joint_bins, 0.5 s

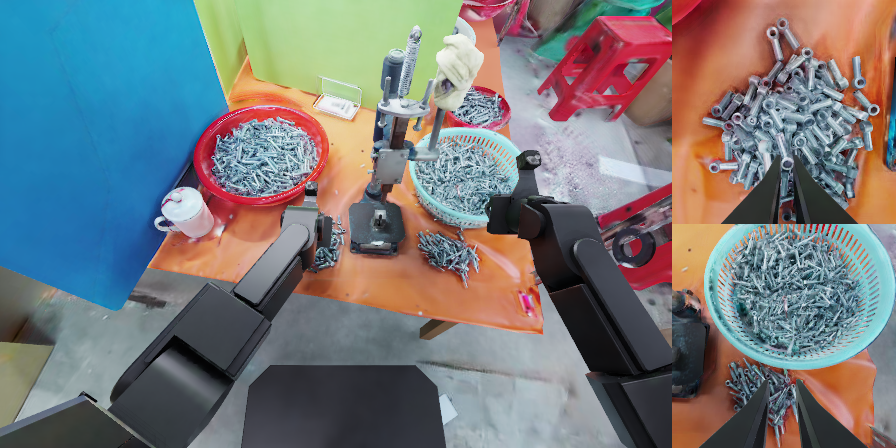R joints -1 26 12 -101 -24 -15 56, 537 -288 179, 65 0 -76, 0 -100 0, 20. L joints 16 -2 -33 69 14 25 -62, 544 83 41, 31 -1 -95, -8 -100 -1, 9. Torso joints 40. Base. Camera 217 24 674, 50 0 -87, 0 -100 0

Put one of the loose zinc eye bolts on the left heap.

128 128 128 128 128 128 128 52 130 128 127 128 128 128 128 0 128 128 128 128
